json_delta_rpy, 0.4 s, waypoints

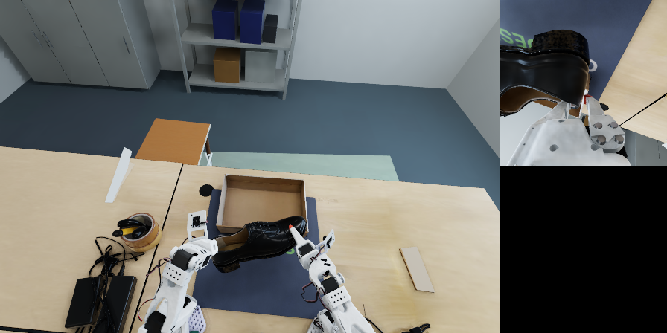R 206 -87 131, 84 40 -36, -23 -33 -91, 39. L 155 140 136, 50 -18 -84, -15 95 -29, 14. Camera -76 33 766, 63 2 -78, 7 -100 3

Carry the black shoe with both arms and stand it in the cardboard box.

{"right": {"position": {"x": 71.5, "y": -0.7, "z": 17.5}, "rotation": {"roll": 1.2, "pitch": -2.9, "yaw": -6.4}, "grip": 0.00}, "left": {"position": {"x": 66.4, "y": -6.4, "z": 31.1}, "rotation": {"roll": 2.3, "pitch": -0.6, "yaw": 1.2}, "grip": 0.00}}
